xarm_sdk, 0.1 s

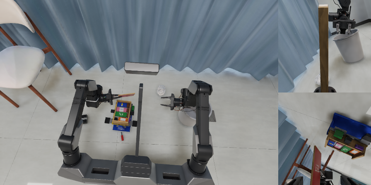R 360 -177 311, 18 92 -36, -90 1 -43, 46. L 385 142 306, 31 -92 -24, -90 -20 -40, 6. Camera -122 -13 1284, 49 1 -87, 6 -100 2
right.set_servo_cartesian([360.1, -177.4, 310.7, -129.9, 56.1, -46.0])
right.set_gripper_position(413)
left.set_servo_cartesian([385.0, 141.8, 306.2, -121.3, -62.4, -133.2])
left.set_gripper_position(54)

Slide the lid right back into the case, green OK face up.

right.set_servo_cartesian([353.9, -145.3, 313.3, -119.3, 56.6, -33.8])
right.set_gripper_position(403)
left.set_servo_cartesian([377.5, 117.6, 311.9, -112.1, -59.9, -146.1])
left.set_gripper_position(0)
